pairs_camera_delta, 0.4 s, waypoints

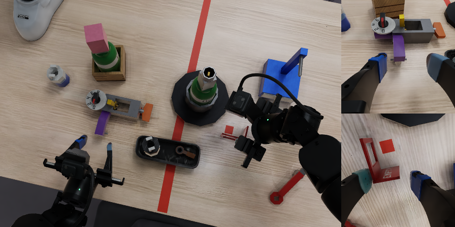R 170 40 787, -16 10 98, 47 -87 16, 50. L -160 61 759, 21 -77 60, 97 23 -6, 46. Camera 821, 0 -19 -98

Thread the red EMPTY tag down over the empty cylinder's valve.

R: position x=+0 y=+1 z=+1 rotation rx=-0.3 ry=-0.1 rz=+0.0 grip=-22 | L: position x=+0 y=+0 z=+0 grip=+1
